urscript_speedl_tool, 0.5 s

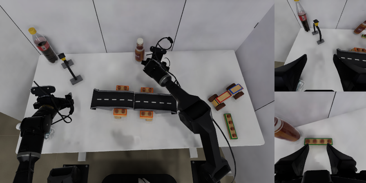R 106 780 536, 19 77 61, 95 0 -30, 55. L -327 660 293, -9 66 74, 99 1 10, 79. Camera 852, 0 90 43, 100 0 0

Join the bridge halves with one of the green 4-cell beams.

speedl(in_tool([-0.004, 0.000, 0.005, 0.00, 0.00, 0.00]), a=5) # right
rq_move(112) # right
speedl(in_tool([0.001, 0.000, -0.001, 0.00, 0.00, 0.00]), a=5) # left
rq_move(52) # left
